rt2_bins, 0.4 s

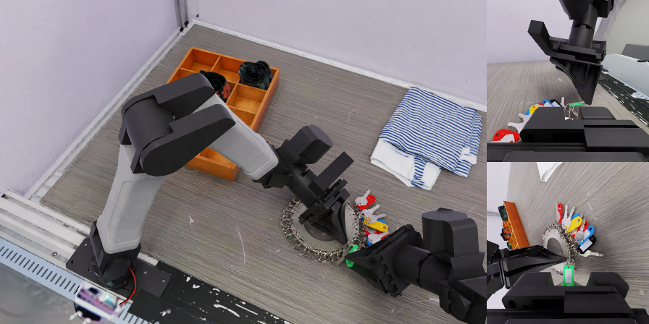R 177 -98 60, 39 53 -76, -35 -67 -65, 18. L 229 -71 28, -35 -90 -27, -94 35 5, 1. Camera -126 -3 719, 53 22 -82, 40 -92 1

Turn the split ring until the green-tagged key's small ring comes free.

0 128 128 128 129 127 128 255 128 128 128 128 129 129 255
